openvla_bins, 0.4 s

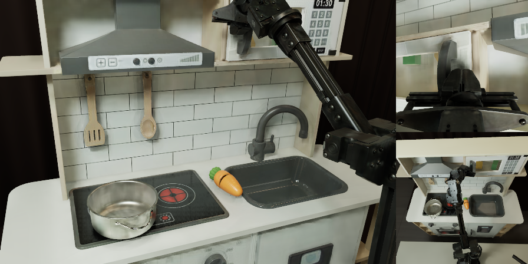R 71 -191 650, -6 7 100, -100 -5 -6, 0. Camera 460, 3 -92 -38

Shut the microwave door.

126 124 132 128 128 128 0
